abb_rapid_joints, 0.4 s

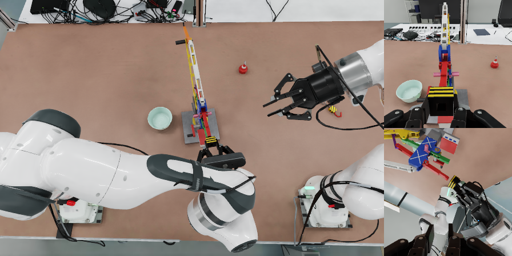R joints 49 -60 -8 -155 46 120 81, 168 -188 487, -17 80 -58, -83 -43 -35, 26. L joints -88 22 -16 -103 60 85 -131, 131 -36 290, 88 18 -43, 19 -98 -3, 35. Camera -124 9 1060, 38 3 -93, 2 -100 -3
T_ROB_R: MoveAbsJ [48.5,-60.4,-8.4,-155.5,45.6,120.0,80.9], vmax, fine, tool0;
T_ROB_R: g_MoveTo 25.5;
T_ROB_L: MoveAbsJ [-87.9,22.2,-15.7,-103.2,59.9,84.9,-130.7], vmax, fine, tool0;
T_ROB_L: g_MoveTo 34.9;

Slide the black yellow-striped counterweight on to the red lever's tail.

T_ROB_R: g_MoveTo 25.8;
T_ROB_L: MoveAbsJ [-87.8,21.6,-15.6,-104.0,59.9,85.4,-130.6], vmax, fine, tool0;
T_ROB_L: g_MoveTo 0.2;
